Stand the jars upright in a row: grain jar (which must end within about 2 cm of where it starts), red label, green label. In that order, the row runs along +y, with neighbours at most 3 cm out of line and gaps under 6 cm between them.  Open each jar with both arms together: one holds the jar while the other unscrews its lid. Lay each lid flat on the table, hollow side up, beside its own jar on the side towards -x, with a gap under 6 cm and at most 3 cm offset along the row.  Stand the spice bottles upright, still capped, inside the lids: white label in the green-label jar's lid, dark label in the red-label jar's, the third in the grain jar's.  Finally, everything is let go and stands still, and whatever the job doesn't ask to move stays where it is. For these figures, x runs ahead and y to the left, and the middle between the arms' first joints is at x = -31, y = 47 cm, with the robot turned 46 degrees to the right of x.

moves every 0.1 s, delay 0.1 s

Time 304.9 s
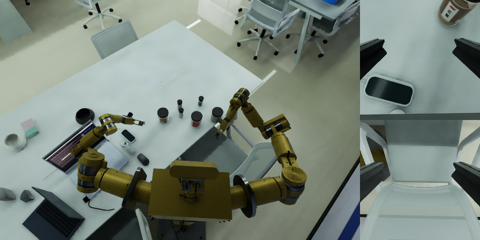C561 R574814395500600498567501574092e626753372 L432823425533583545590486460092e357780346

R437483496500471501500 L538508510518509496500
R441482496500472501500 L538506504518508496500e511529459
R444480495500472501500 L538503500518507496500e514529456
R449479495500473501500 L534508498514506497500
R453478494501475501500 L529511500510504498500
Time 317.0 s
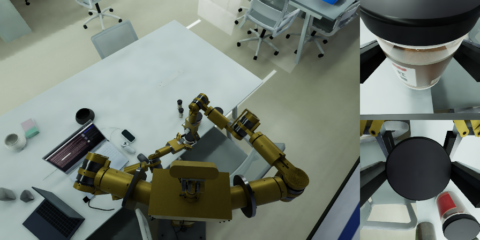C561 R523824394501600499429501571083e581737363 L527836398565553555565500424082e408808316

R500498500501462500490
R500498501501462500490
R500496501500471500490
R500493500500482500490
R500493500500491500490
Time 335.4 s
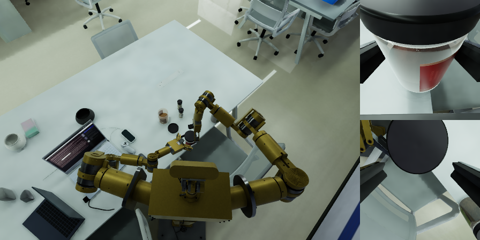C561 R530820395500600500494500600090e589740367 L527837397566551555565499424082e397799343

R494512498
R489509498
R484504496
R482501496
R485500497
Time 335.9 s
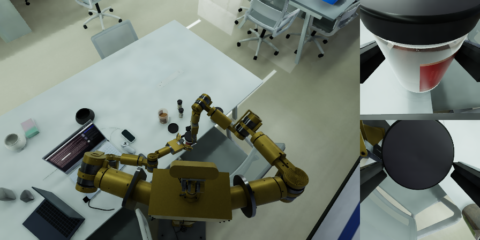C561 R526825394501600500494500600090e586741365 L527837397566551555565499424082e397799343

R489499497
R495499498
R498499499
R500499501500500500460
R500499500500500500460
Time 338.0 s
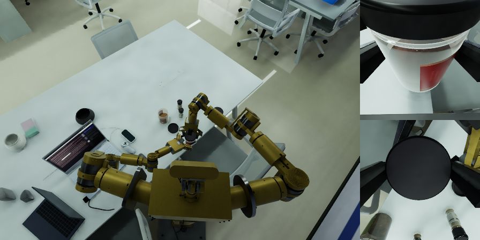C561 R522823394501600500402501520083e581735363 L527837397566551555565499424082e397799343

R500494501500491500490
R500495501
R500497500
hold
hold
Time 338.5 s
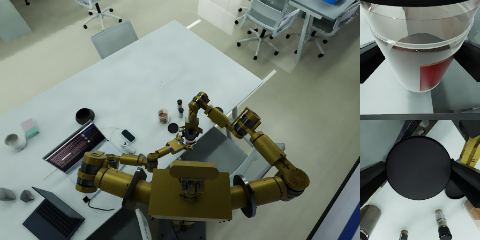C561 R522820394501600501400501508083e582733364 L527837397566551555565499424082e396798343

hold
R500493500 L490499502
R500486501500501501490 L480498504500499500490
R498482507499511507490 L459498509
R497481513498521512490 L443498512500498500490
R500484519496525514490 L434500518500496501490
R500487519494527515490 L434501519500497501490
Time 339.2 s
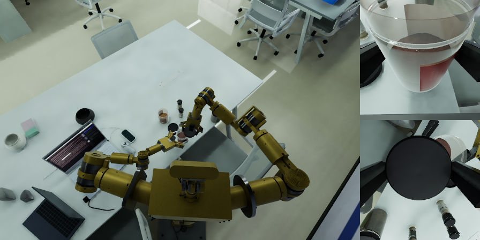C561 R520811397485599499407486534083e592736369 L506835403565551557566499425082e378794341

R500488520492527515490 L435502521500497501490
R500488520491527516490 L435503524500497502490
R500488519489527516490 L438503526500497502490
R501489519487526515490 L439504528501497501490
R500488518485525515490 L442505530
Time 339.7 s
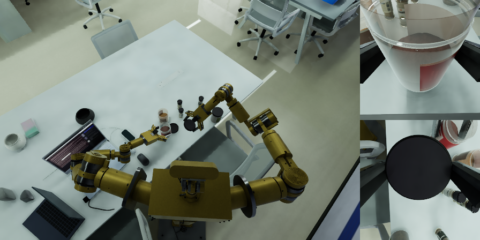C561 R518804406457590498439473575083e609746373 L479834415563550559569499427082e355783338

R500489518483524515490 L443507531500497502490
R500489518482523515490 L454509530500497501490
R500489518481522515490 L466512526500498501490
R500489517479521514490 L481516516
R499489517478520514490 L495516507e508513492
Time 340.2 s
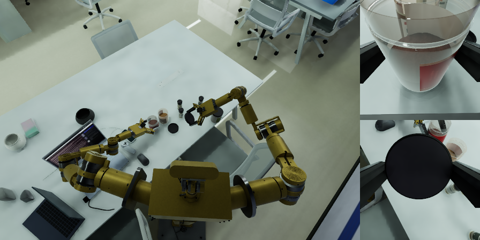C561 R517795415431572496485491598083e620757371 L457839430560551561571500430082e345775334

R498488517476518514490 L501512501e507512493
R499488517475516514490 L502507499
R498487517474515514490 L500504499
R497488516474514514490
R497487516474512514490 L500500500500500499514
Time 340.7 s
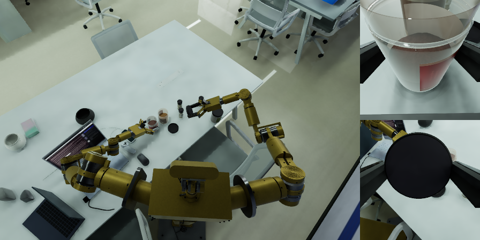C561 R516787424412547495514536592083e622764369 L456844431560551561572500430082e346779332

R497488515474510514490 L500500500500500499509
R497491511481506510490 L500500500500499500508
R498495506488503505490 L500500500500499500505
R499496503494502502490
R500498501
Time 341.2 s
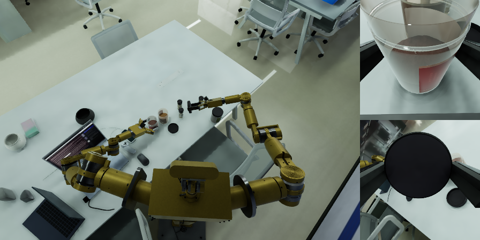C561 R515784430404527495516568572083e619764369 L456843432560550562572500431089e347779331

hold
hold
hold
L497497497
L493494495
L485487488
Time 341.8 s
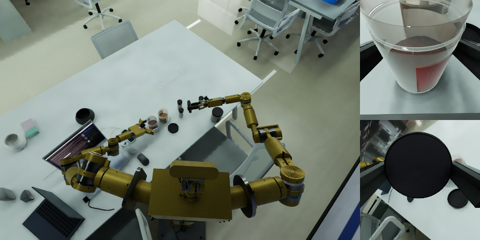C561 R515783430404527495515568571083e619764369 L456842431560550562572499431089e345778330

L478481481
L477477476499500499500
L479474473497499498500
L495470483491495490500
L512466493487491482500
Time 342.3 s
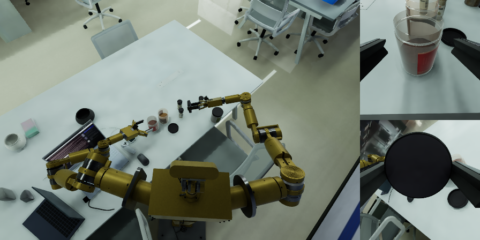C561 R515783430404527495515568571083e619764369 L447829421562550561573492433089e335769323

L526461503483489475500
L536460509479488470500
L540457512478488470500
L543457509477489470500
L544457507477490470500
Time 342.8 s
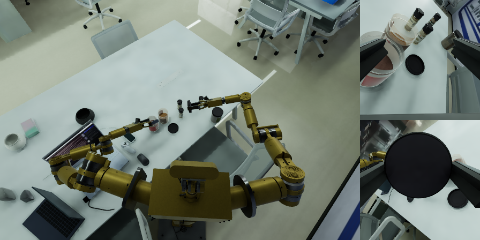C561 R515783430404527495515568571083e619764369 L462810422570542557567434466089e339770329

L545458505476491470500
L546459503475492471500
L547459501474492471500
L549460499473493472500e548535516
L550461496472495472500
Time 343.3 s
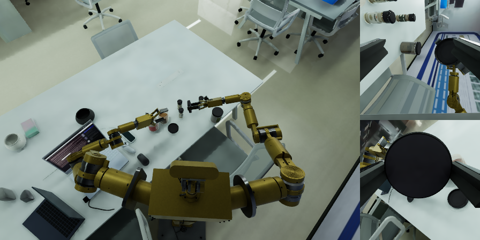C561 R515783430404527495515568571083e619764369 L485791423579531552524405521089e355783338

L550461495472496472500
L549465495473496474500
L544475500479497480500e555521506
L539485503484499485500
L528496508491500491500
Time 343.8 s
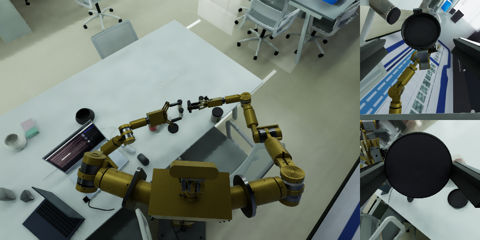C561 R515783430404527495515568571083e619764369 L509776421586521546483427566089e382796343

L519504511497500496500
L510506509
L506504505
L503501503
hold
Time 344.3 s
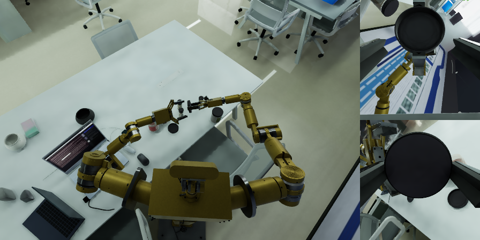C561 R515783430404527495515568571083e619764369 L516777425587518545478433570089e390797345

hold
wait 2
L503502502
L506503505
L510505509
L513507512
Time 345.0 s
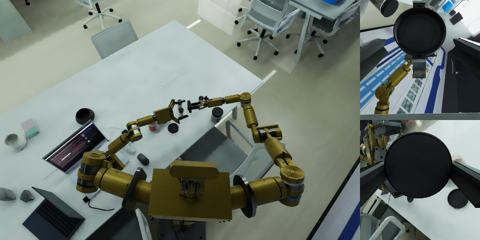C561 R515783430404527495515568571083e619764369 L518778427587518545478432570089e391797346

L513508512
L510508512
L507506509
L504504505
L502501502
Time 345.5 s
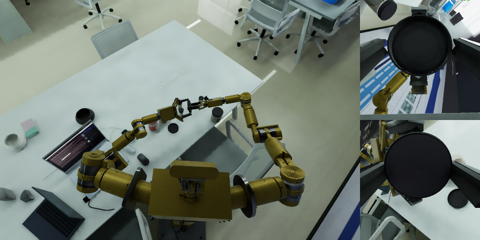C561 R515783430404527495515568571083e619764369 L523782432587518545478432570089e395796348

hold
L500500500500500500460
L499500499500500500460
L499500499500500500460
L499500500500500500460
